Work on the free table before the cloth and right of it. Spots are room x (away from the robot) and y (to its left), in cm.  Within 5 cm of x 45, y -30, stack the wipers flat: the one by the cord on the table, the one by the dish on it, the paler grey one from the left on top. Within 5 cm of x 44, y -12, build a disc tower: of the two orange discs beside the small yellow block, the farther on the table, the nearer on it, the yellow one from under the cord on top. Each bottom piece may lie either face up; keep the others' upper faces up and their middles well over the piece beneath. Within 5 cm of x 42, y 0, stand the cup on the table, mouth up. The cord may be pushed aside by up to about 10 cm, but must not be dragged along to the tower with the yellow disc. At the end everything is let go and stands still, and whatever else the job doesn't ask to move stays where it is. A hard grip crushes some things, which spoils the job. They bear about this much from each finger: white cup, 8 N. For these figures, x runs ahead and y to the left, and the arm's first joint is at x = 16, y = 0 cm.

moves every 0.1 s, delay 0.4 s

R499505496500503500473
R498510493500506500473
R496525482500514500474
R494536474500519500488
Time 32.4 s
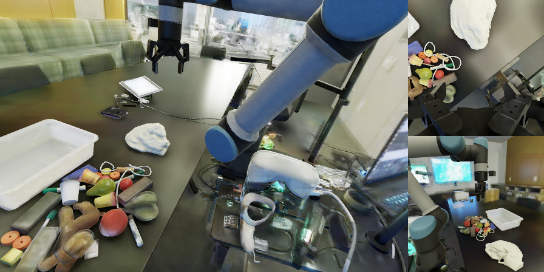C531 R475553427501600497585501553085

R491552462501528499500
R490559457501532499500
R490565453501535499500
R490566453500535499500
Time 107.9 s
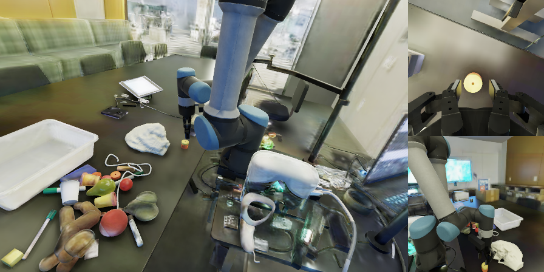C531 R498627455513599501508499400042

R447494453497461504500
R441498445496462504500
R441499445496462504500
R441499445497462504500
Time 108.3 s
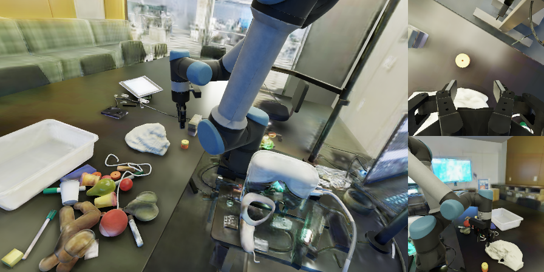C531 R489611445510599501528498404056

R441499445497461504500
R440499444497461504500
R440499444496461504500
R440500444496462504500
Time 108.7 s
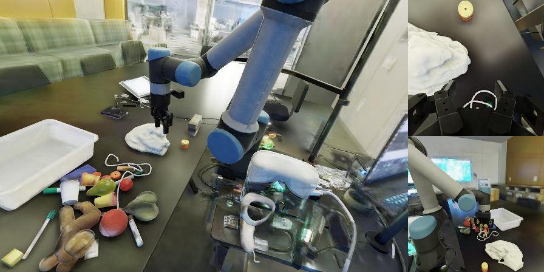C531 R469610425505600500569496428058

R441500444496462504500
R441500444497462504500
R441499444497461504500
R451502454497461503500
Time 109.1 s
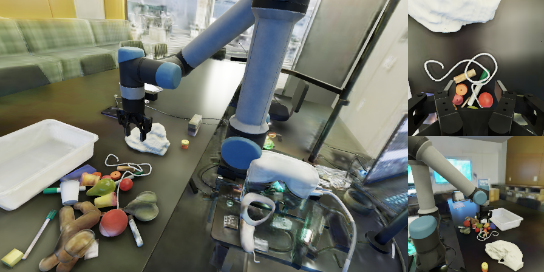C531 R448610405501600497595498469058

R462504464496461503500
R470511470497475502500
R468516467498489501500
R470526467
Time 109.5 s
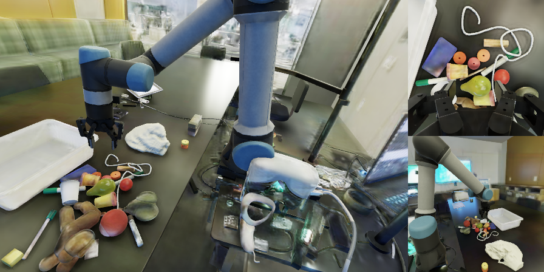C531 R428610384499600493599502517058

R472532470
R481529479
R487521486
R494510494
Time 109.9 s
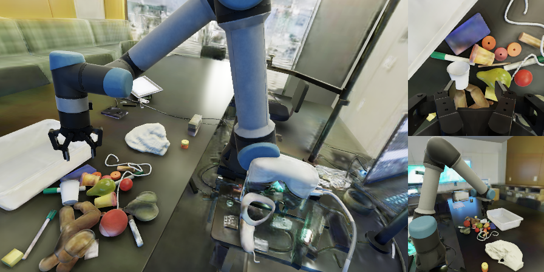C531 R416614372499599490590505543058

R496504497
hold
hold
hold
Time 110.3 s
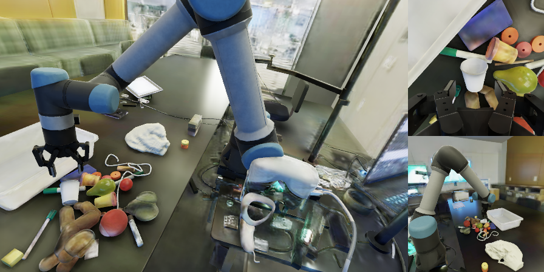C531 R410623365500599490590505543058

hold
R499507500
R500514501
R500526500
R501532499
R501536498
R501535498
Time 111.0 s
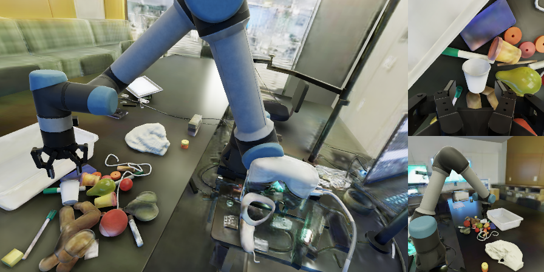C531 R409625365499599490590505543058

R502530498
R502526498
R502517498
R502512498
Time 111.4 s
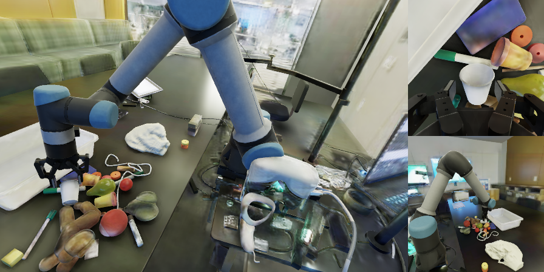C531 R408635364499599490590505543058

R502505499500500500491
R501502500500500500491
R501501500500500500491
hold
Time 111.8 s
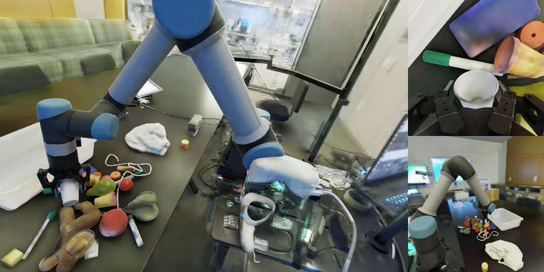C531 R408643364499599490590505543058

hold
hold
hold
hold
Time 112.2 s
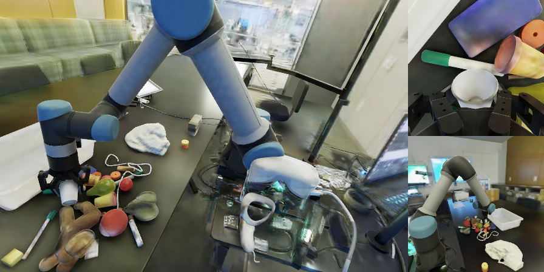C531 R409644363499599489590505543049

hold
R501495501
R501490501
R501476503
R500465504
R500457506
R499456505
R498465505
R497473504
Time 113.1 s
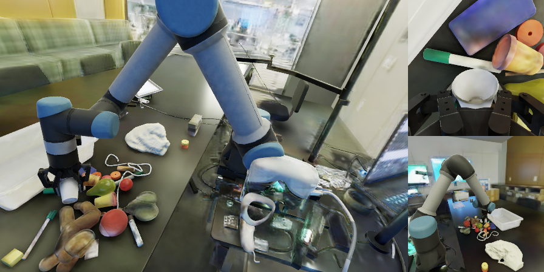C531 R409640364500599489590505544049

R497486503
R496491502
R496495502
R496495501
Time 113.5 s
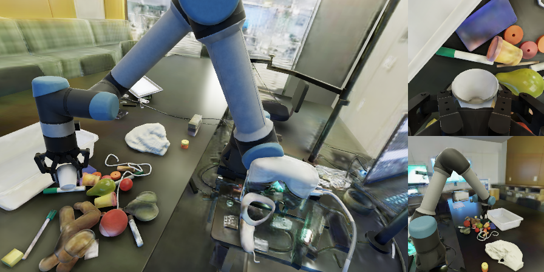C531 R410627365500599489590504544049

R496495501
R497495501
R498496501
R499498501
hold
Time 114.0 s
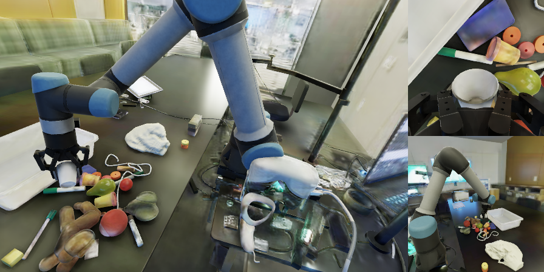C531 R410626365500599489590505544049

hold
hold
R500493501
R501487502
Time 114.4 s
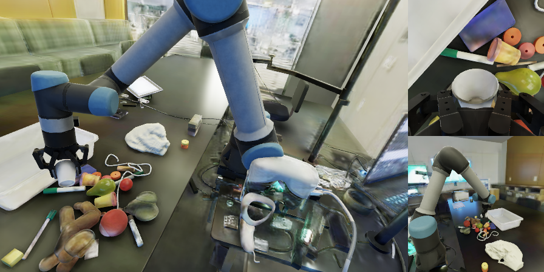C531 R409625365499599489590505543049

R511482508506504500500
R520481514512508499500
R539483523523515498500
R550485529529519498500
R560488532533521498500
R559488532532521498500
